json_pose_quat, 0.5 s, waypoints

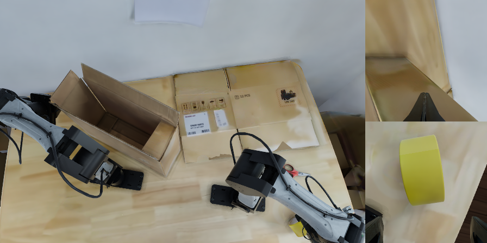R -68 -434 143, 8 -14 -99, -82 -57 2, 78. L 179 429 209, 56 -10 -82, 83 3 56, 0. Camera -99 -40 970, 36 6 -93, 16 -99 0
{"right": {"position": [-0.068, -0.434, 0.143], "rotation": [0.045, 0.883, -0.462, 0.070], "gripper": 0.078}, "left": {"position": [0.179, 0.429, 0.209], "rotation": [0.247, 0.676, 0.673, 0.171], "gripper": 0.000}}

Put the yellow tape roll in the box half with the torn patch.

{"right": {"position": [-0.050, -0.455, 0.110], "rotation": [0.045, 0.907, -0.401, 0.122]}, "left": {"rotation": [0.247, 0.676, 0.673, 0.170]}}
